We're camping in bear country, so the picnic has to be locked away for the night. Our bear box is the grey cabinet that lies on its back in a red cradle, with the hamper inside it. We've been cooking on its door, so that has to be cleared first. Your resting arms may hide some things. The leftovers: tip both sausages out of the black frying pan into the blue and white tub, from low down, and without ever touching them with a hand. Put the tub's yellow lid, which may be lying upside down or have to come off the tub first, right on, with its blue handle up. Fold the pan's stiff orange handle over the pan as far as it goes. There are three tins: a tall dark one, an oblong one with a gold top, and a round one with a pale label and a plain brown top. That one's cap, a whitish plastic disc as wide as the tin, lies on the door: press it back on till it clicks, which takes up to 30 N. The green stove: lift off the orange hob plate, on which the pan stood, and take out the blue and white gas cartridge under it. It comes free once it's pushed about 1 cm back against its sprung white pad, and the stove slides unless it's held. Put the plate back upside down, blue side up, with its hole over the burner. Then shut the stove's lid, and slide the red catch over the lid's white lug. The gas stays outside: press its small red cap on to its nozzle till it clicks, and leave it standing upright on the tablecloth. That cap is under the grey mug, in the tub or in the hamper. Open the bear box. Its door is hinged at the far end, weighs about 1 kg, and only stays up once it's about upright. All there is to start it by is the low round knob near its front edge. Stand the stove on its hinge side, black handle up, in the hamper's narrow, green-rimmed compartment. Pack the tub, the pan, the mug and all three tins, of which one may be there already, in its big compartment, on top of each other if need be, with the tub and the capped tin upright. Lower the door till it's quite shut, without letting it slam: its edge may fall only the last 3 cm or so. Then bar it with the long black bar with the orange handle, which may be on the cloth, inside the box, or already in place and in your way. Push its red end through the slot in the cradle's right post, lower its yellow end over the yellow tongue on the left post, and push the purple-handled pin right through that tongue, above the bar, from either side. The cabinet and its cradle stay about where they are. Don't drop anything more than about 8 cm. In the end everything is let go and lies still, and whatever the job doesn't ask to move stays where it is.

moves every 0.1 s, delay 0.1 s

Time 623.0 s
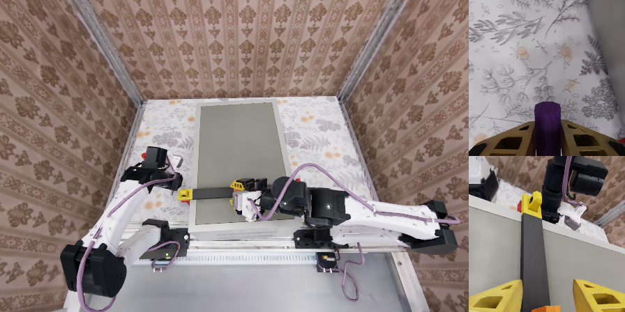C561 R492644296412538529504445583036 L434691327514593534597495475015

L512437502489497481490
L519437501489494478490
L528442493489489476490
L533447488487484475490
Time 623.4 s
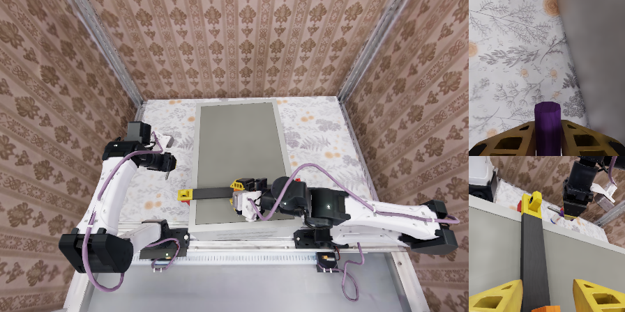C561 R492644296412538529504445583036 L435670335525591532596481479015

L541455474487483474490
L548461464487484475490
L542476461488488479490
L531482465492491484490
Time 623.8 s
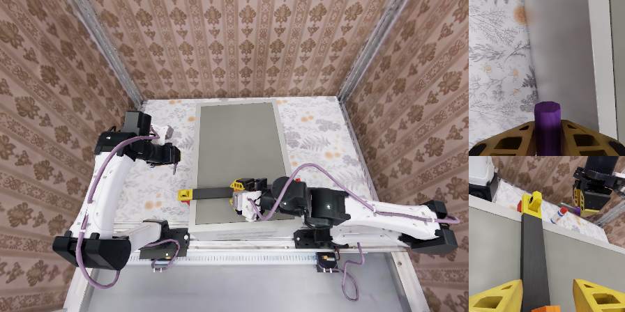C561 R492644296412538529504445583036 L446658332538587531592462494015

L520488473494493487490
L515495478494495490490
L514500481493497492490
L511500484494498493490
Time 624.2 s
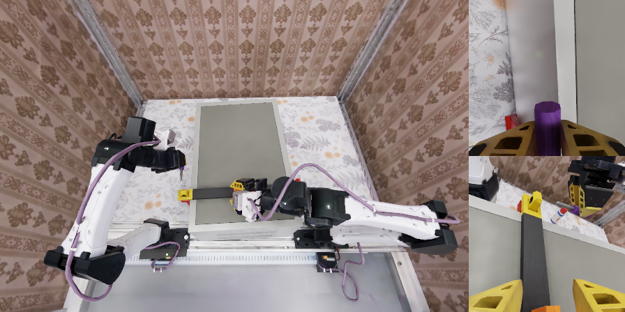C561 R492644296412538529504445583036 L451655326543585532589454501015

L508501487496499494490
L506503488497500495490
L506504489498501495490
L507502491499501495490
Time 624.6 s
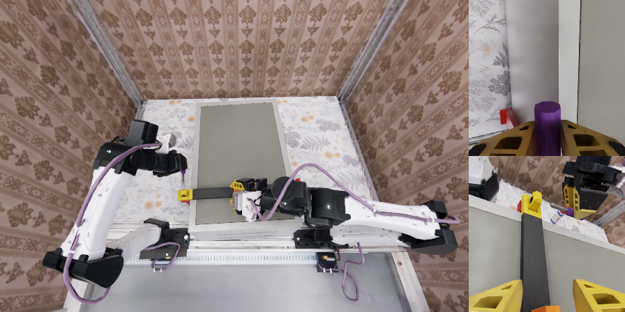C561 R492644296412538529504445583036 L452657323543585529588453505015

L507499494500501495490
L507496496500501495490
L507494497501502495490
L507494496501502495490
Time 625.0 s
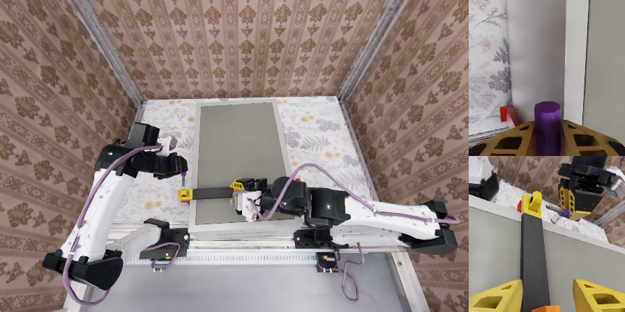C561 R492644296412538529504445583036 L452658322543586528588453506015

L507494496501502495490
L507495496501502495490
L506495497500501496490
L504497498500501497490
L503498499
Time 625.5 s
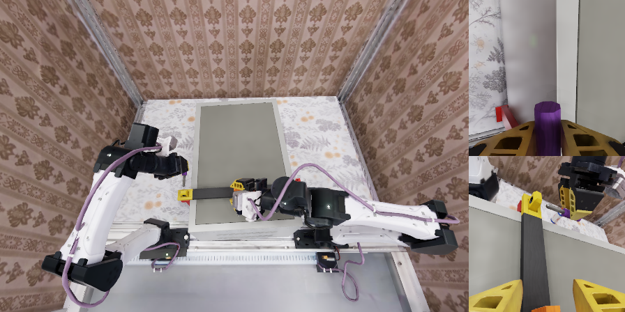C561 R492644296412538529504445583036 L454657321546584528587451505015

hold
hold
hold
hold
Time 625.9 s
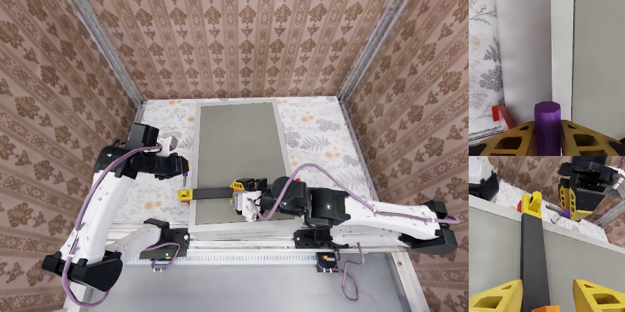C561 R492644296412538529504445583036 L454657321547584528586450505015

L499500499
L499500498
L500500496
L501501495
L501502495
L499503496
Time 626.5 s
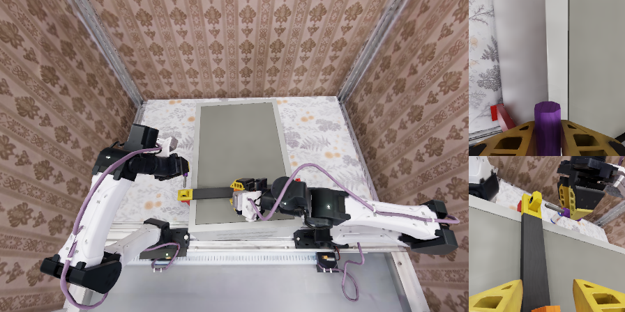C561 R492644296412538529504445583036 L455656320548583529586449503015

L498504498
L498504498
L498504498
L498504497
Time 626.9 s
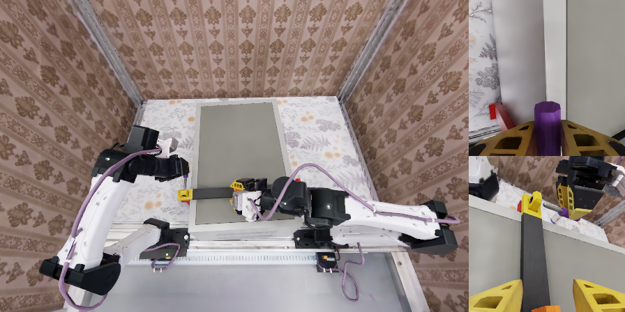C561 R492644296412538529504445583036 L455656319549583528586448504016

L497504496
L497504495
L497504494499499502490
L497504494498499503490
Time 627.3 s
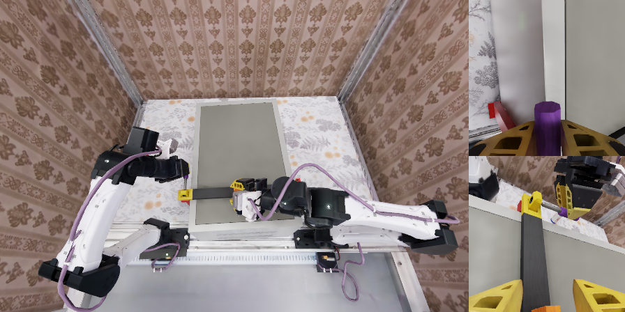C561 R492644296412538529504445583036 L455656318549582529585448503016

L497505493498499503490
L496505493498498503490
L495506492498498503490
L495506491497498503490
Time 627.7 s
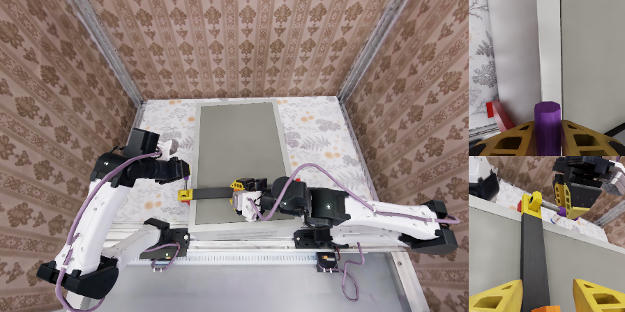C561 R492644296412538529504445583036 L456656317549582530585448502016

L496507489496499503490
L496507488496499503490
L496507488495500503490
L496508488494500502490
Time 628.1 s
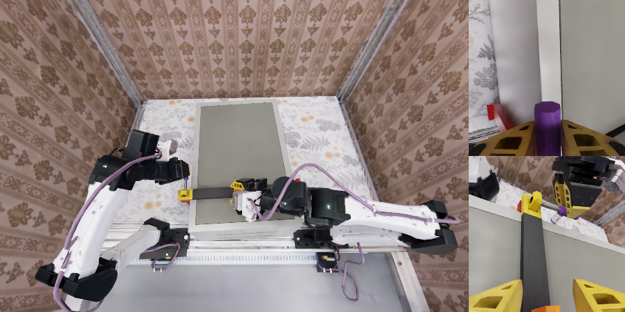C561 R492644296412538529504445583036 L456655317549581532585448502016

L496508488494500502490
L496508488494500502490
L496508488494500502490
L496508489494500502490
L497508490494500502490
L497508490494500502490
L497507490494500502490
L497506490495500502490
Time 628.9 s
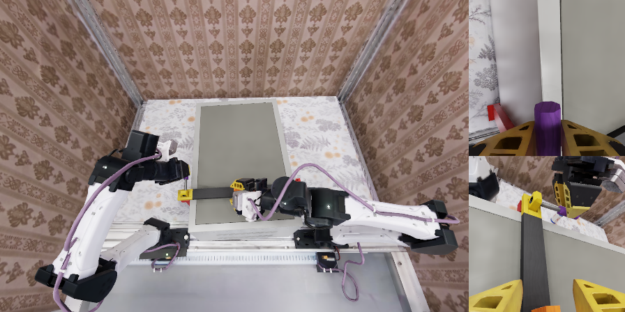C561 R492644296412538529504445583036 L456656317548581533586448503016

L497506490495501502490
L497506491495501502490
L498505491495501502490
L498505491495501501490
L498505491495501501490
L498505491495501501490
L498505491495501501490
L498505491495501501490
L498505491495501501490
L498505491495501501490
L498505491496501501490
L498506492496501501490
L498506493496501501490
L501501500
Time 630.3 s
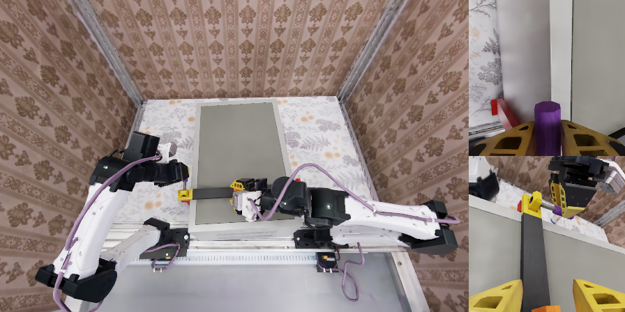C561 R492644296412538529504445583036 L455657315547583529586450505016

L500500510
L499499518505500502490
L498498519506500502490
L497497520506500502490
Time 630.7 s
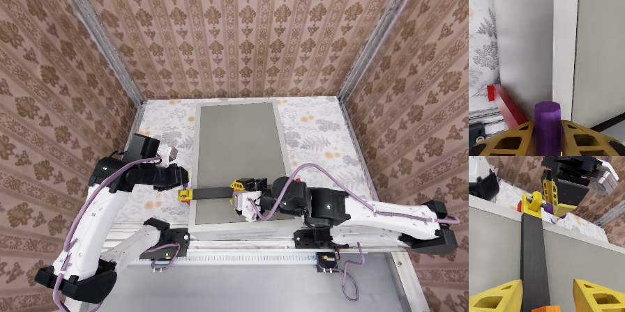C561 R492644296412538529504445583036 L455658311549584523585448507016

L497495519507499502490
L497493520508499502490
L498492521509499502490
L499492522509499503490
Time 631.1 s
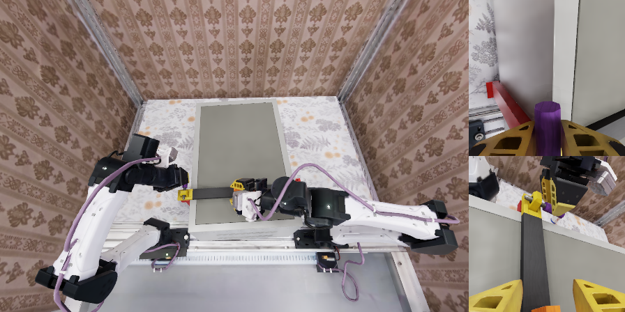C561 R492644296412538529504445583036 L455658310550584522585448507016

L500492523510499503490
L501492523510499503490
L500494524510499503490
L500495524510498503490
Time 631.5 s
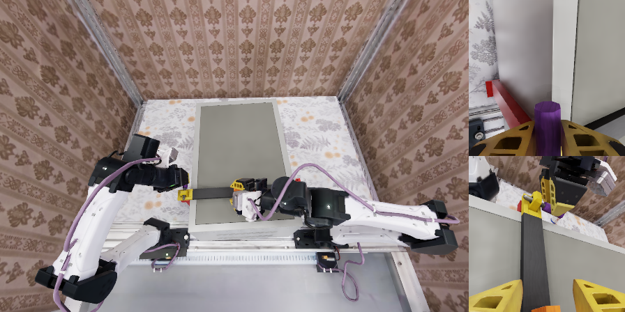C561 R492644296412538529504445583036 L456658310550584521585448507016

L498495524510498502490
L497496524509497502490
L498496522509497503490
L498496520509498503490
L498496519509498503490
L498495519509498503490
L498495519509498503490
L498495519508498503490
L498495519508497502490
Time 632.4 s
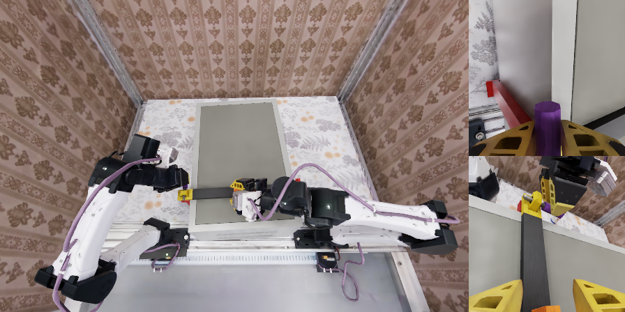C561 R492644296412538529504445583036 L456658310550584521585448506016

L498496519508497502490
L499495519508498502490
L499496518508498502490
L498496517507498502490
L498495516508498501490
L499495514507498501490
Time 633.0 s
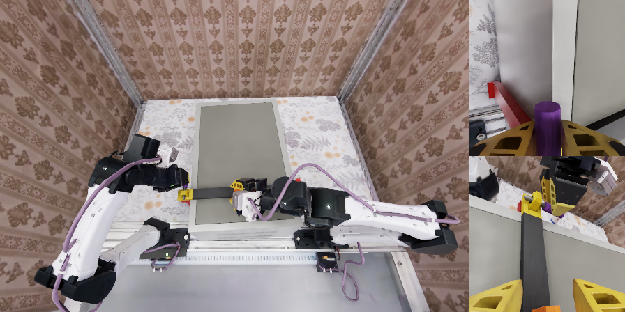C561 R492644296412538529504445583036 L455658311549584523586449506016

L500495510506499500490
L500497507503500500490
L500497504
L501498502
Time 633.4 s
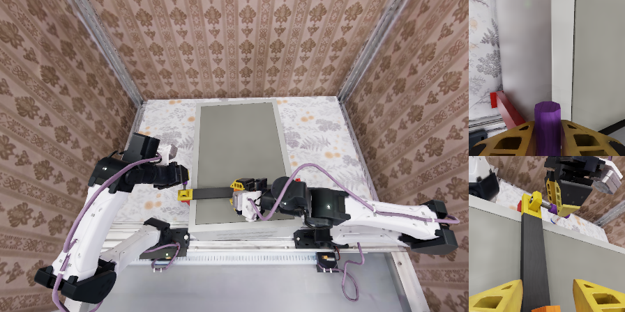C561 R492644296412538529504445583036 L455657313547584527586450505016

L501497500
L501497500
L501497500
L501497500
L501497500
L501498500
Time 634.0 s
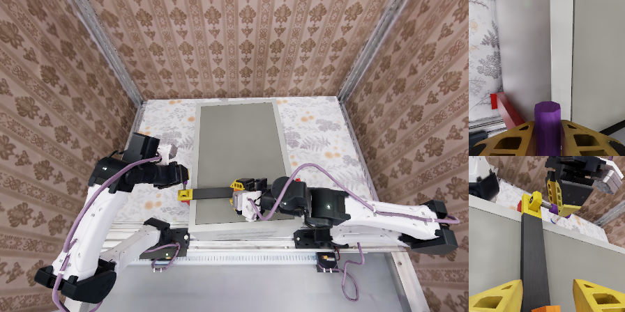C561 R492644296412538529504445583036 L455657314547584528586450505016

L501498499
hold
hold
hold
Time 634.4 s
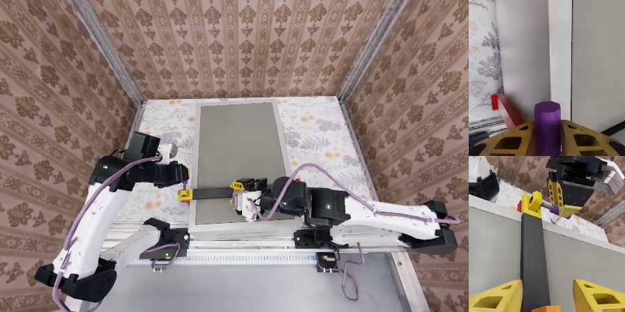C561 R492644296412538529504445583036 L455657314547584528587450504016

hold
L501500497
L501500495
L500501491
L500501488
L501500488
L500500485
L500501483
L500501481
L500502479497499498490
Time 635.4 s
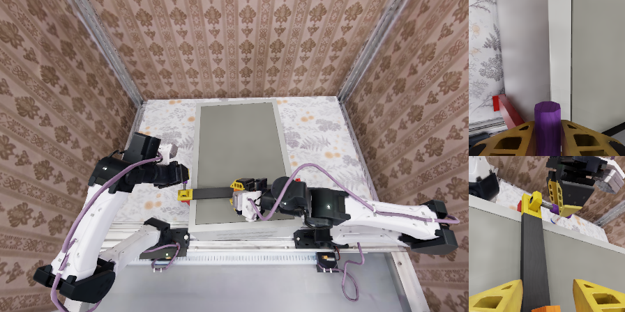C561 R492644296412538529504445583036 L455657314546584529587451503016

L500502477497500498490
L500503478496500498490
L500503480496501498490
L500503481496500498490
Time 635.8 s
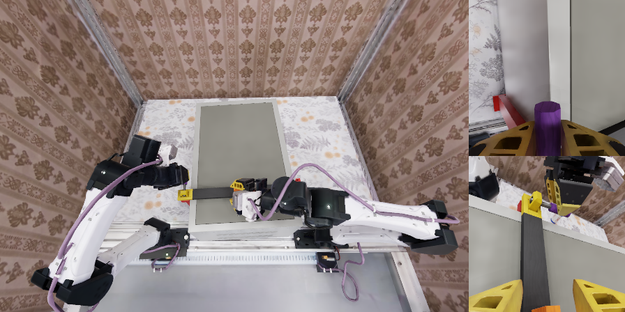C561 R492644296412538529504445583036 L455657313545584531587452503016

L500502481496501498490
L500503481496501498490
L500503484495501498490
L500502487496501498490
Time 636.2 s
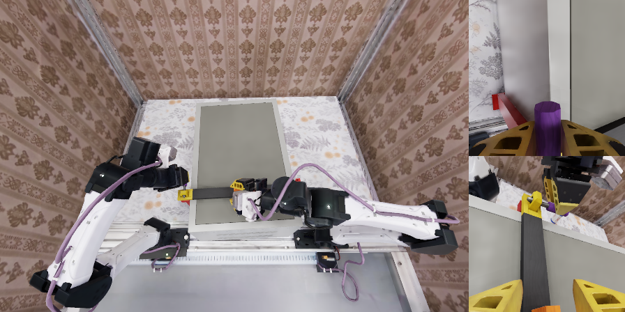C561 R492644296412538529504445583036 L455657312546583532587451503016

L500502488496501499490
L501502488496501499490
L500502489496501499490
L500502490496501499490
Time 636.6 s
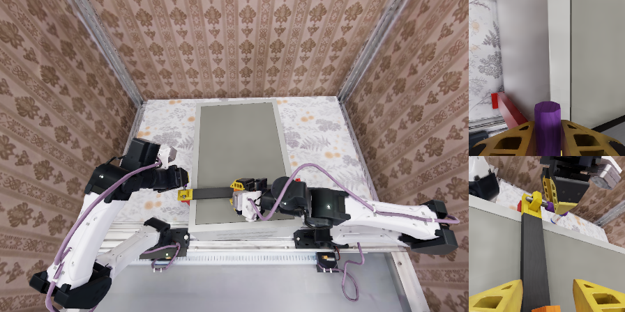C561 R492644296412538529504445583036 L455657311546583531587451504016

L500501491497501499490
L500501492497501499490
L500501493497501499490
L500501493
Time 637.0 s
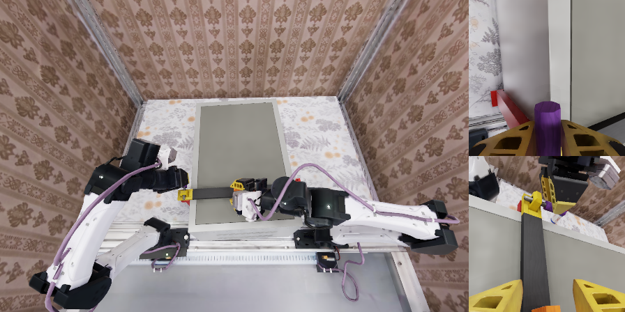C561 R492644296412538529504445583036 L455657310546583530587450504016

L501501494
L500500496
L500500497
hold
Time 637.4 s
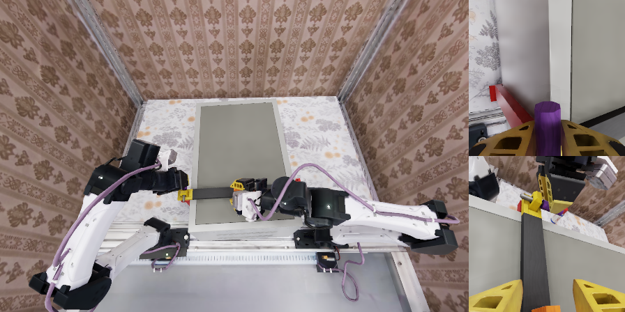C561 R492644296412538529504445583036 L455657309547584528586450504016

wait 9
L500500500
L500500500500500500515
L500500500500500500515
L500500500500500500512
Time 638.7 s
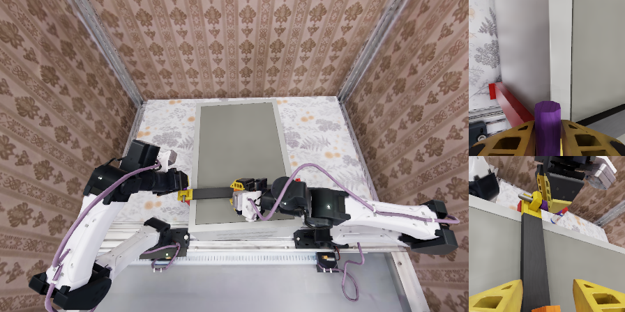C561 R492644296412538529504445583036 L455657307548584527586450504023

L502500505
L502502506
L502501505
L500494504499501500500
L498486503498502501500
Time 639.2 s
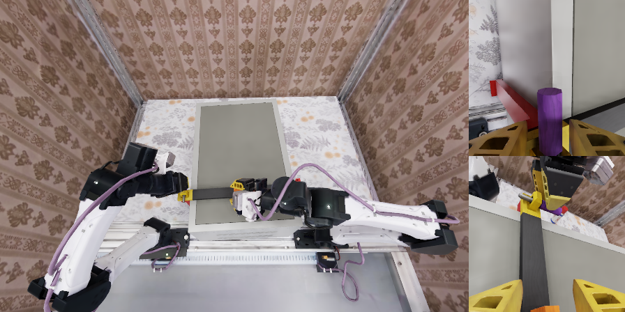C561 R492644296412538529504445583036 L454657306548583528586449504029

L495475500499501500500
L494470496501502500500
L494470493504502499500
L496471492506502498500
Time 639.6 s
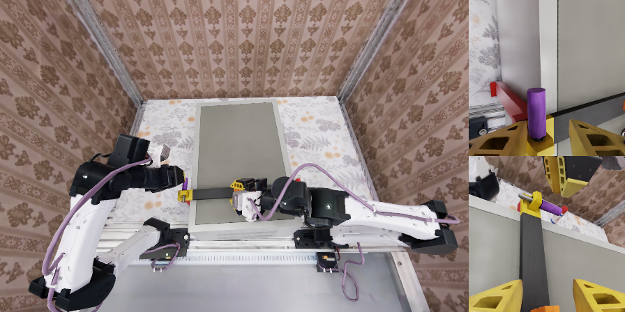C561 R492644296412538529504445583036 L453647308548582531586449505029

L498477494506503498500
L500481496507503498500
L501490498505503499500
L501496499503502499500
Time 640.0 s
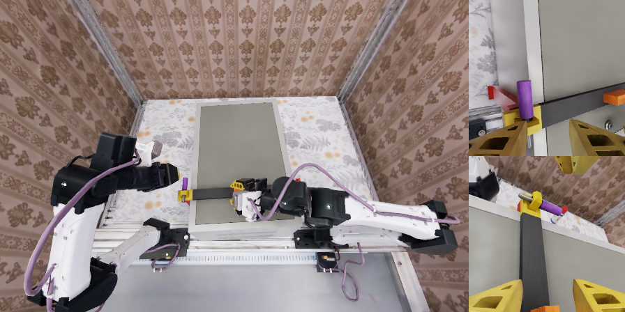C561 R492644296412538529504445583036 L452639306550579536585447501029

L501498499
L501499499
hold
hold
hold
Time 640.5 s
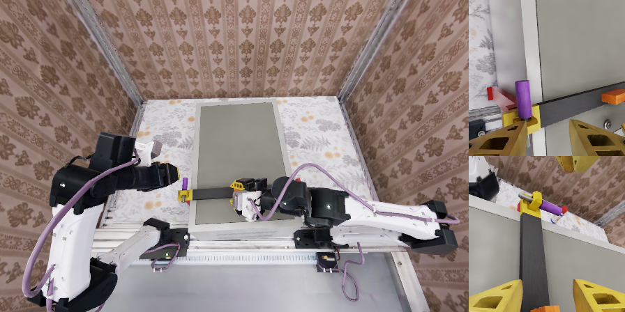C561 R492644296412538529504445583036 L452639306550578537584446500029

hold
hold
hold
hold
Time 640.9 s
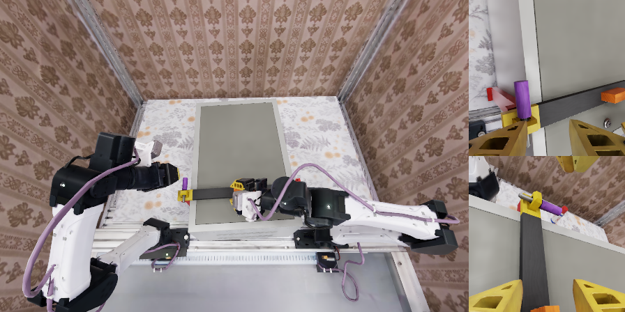C561 R492644296412538529504445583036 L452639306551578536584446498029

hold
hold
hold
hold
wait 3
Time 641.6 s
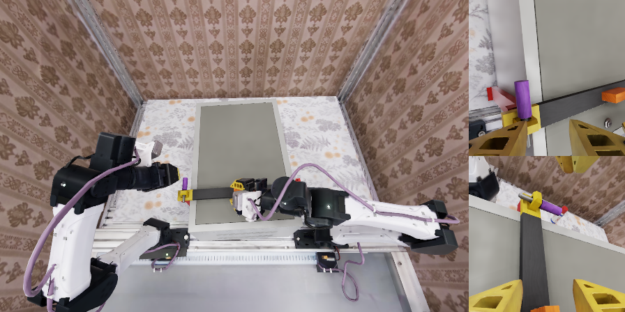C561 R492644296412538529504445583036 L452639306551578536584446499029

done
